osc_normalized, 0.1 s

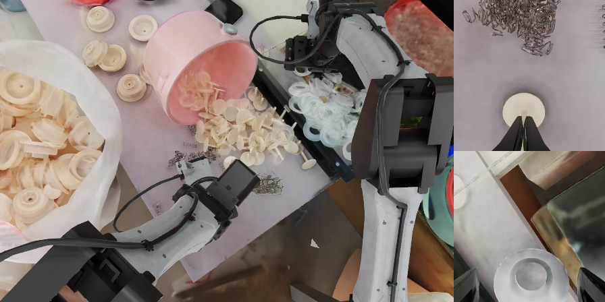R 545 -240 53, 24 14 -96, -9 -98 -17, 73. L 246 10 33, 21 6 -98, 24 -97 -1, 3. Camera 154 -26 775, 27 -2 -96, -10 -99 0

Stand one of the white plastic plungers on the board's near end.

[0.012, 0.000, 0.002, 0.001, -0.006, -0.001, -0.48, 0.000, 0.000, 0.000, 0.000, -0.002, 0.007, 1.00]
